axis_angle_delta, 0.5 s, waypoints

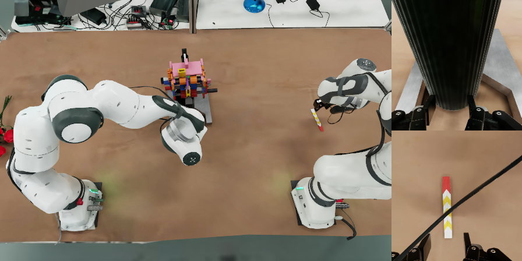R 400 -621 84, 0 0 -100, -22 98 0, 50. L 358 48 47, 78 8 -62, 11 -99 1, 45. Camera -177 3 1172, 39 0 -92, -1 -100 0

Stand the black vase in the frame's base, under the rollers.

right position: 0.0 0.0 0.0; gripper: 5.0
left position: 0.9 0.3 -0.2; rotation: 0.31 0.86 -0.40 1.6; gripper: 4.5
